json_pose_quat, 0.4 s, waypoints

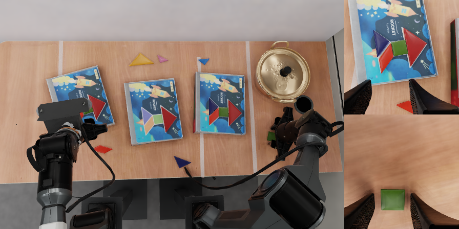R 241 -376 13, -2 1 -100, -97 24 2, 44. L 250 204 101, 34 7 -94, 20 -98 0, 48. Camera 146 5 853, 19 -7 -98, 1 -100 7
{"right": {"position": [0.241, -0.376, 0.013], "rotation": [0.004, 0.618, -0.786, -0.010], "gripper": 0.044}, "left": {"position": [0.250, 0.204, 0.101], "rotation": [0.018, -0.979, -0.096, -0.177], "gripper": 0.048}}

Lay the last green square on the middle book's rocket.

{"right": {"position": [0.243, -0.377, 0.013], "rotation": [0.002, 0.618, -0.786, -0.005], "gripper": 0.021}, "left": {"rotation": [0.018, -0.979, -0.096, -0.176], "gripper": 0.047}}
